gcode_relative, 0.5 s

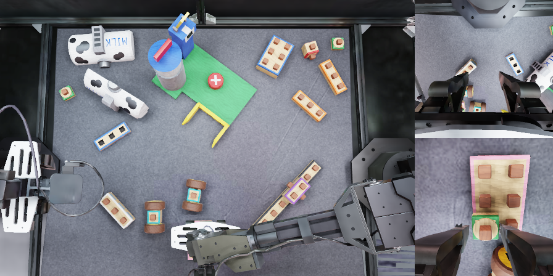R -126 -7 30, 1 -1 -100, -1 100 -1, 37. L -12 306 201, -1 -4 -100, 100 0 -1, 53. Camera 2 -9 844, 12 0 -99, 0 -100 0

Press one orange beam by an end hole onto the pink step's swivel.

T1 G91 G1 X21.7 Y-11.7 Z63.7 A-0.1 B0.1 C-7.3 S46.9
T2 G91 G1 X-0.2 Y0.0 Z-0.4 A0.0 B0.0 C0.3 S54.0
